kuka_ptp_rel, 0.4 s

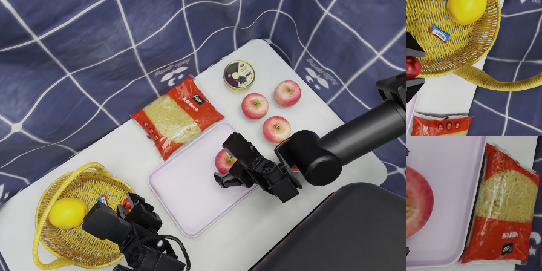R joints -29 -57 88 -126 -73 6 -60, 280 -121 29, 60 15 -78, 24 -97 0, 99. L joints 23 27 -17 -144 64 37 67, 320 150 142, 70 3 -71, 23 -96 19, 26. Camera 168 45 832, 25 -19 -95, -60 -80 0

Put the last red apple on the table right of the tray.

R: PTP_REL {A1 0.05, A2 -0.04, A3 -0.04, A4 -0.25, A5 -0.05, A6 -0.21, A7 -0.36}
R: GRIP(60.1)
L: PTP_REL {A1 6.81, A2 -3.89, A3 5.53, A4 3.36, A5 -5.41, A6 -11.83, A7 -8.16}
L: GRIP(10.0)
